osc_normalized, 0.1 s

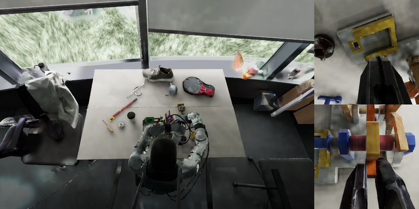R 335 -91 50, -6 66 -75, 99 13 3, 10. L 244 -77 63, 13 12 -98, 21 97 14, 0. Camera -92 37 1154, 46 1 -89, 7 -100 2

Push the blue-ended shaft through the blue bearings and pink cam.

[0.000, -0.005, 0.007, -0.024, 0.023, -0.024, 1.00, 0.002, -0.002, 0.000, 0.000, 0.000, 0.000, 1.00]
